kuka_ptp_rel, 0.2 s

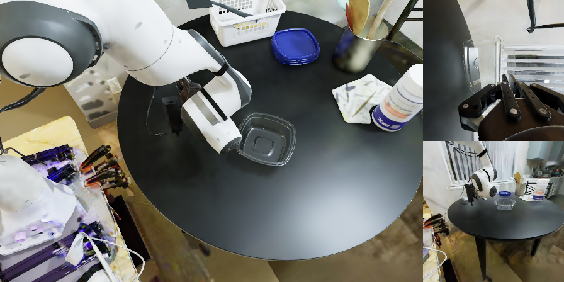R joints -11 36 1 -122 79 91 -67, 499 174 131, 0 100 -7, 1 7 100, 11. Camera 279 -439 780, 25 43 -86, 86 -51 -1

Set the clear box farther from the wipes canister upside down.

PTP_REL {A1 0.00, A2 -0.76, A3 -0.57, A4 -0.31, A5 -0.81, A6 0.59, A7 0.39}
GRIP(25.9)
